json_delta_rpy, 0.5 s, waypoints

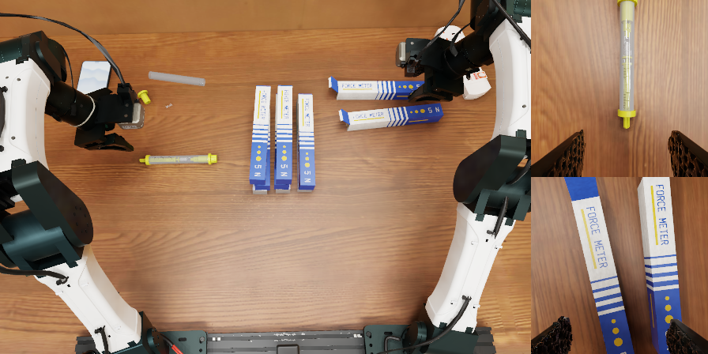R 491 -282 141, 15 35 -93, 99 -11 11, 58. L 401 298 137, 1 -41 -91, -100 0 -1, 50. Camera 68 26 801, 34 0 -94, -3 -100 -1

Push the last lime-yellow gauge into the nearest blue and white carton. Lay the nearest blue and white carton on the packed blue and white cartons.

{"right": {"position": {"x": -1.3, "y": -33.4, "z": -41.8}, "rotation": {"roll": 5.9, "pitch": -4.8, "yaw": 11.7}, "grip": 0.60}, "left": {"position": {"x": -2.9, "y": -1.0, "z": -53.1}, "rotation": {"roll": -0.2, "pitch": 0.1, "yaw": 0.0}}}
